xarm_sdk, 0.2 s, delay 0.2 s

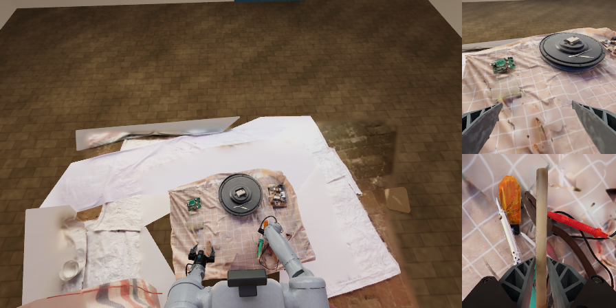R 298 -190 55, 6 -4 -100, -51 -86 0, 12. L 238 196 196, 78 -12 -62, -15 -99 0, 83. Camera 58 39 1578, 49 -1 -87, -4 -100 -1
right.set_servo_cartesian([298.1, -190.3, 55.2, 179.9, -4.4, -30.4])
right.set_gripper_position(122)
left.set_servo_cartesian([237.6, 195.6, 196.0, 179.9, -51.9, -8.5])
left.set_gripper_position(850)

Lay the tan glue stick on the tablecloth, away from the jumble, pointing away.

right.set_servo_cartesian([297.0, -191.9, 87.9, 179.9, -4.5, -30.4])
right.set_gripper_position(0)
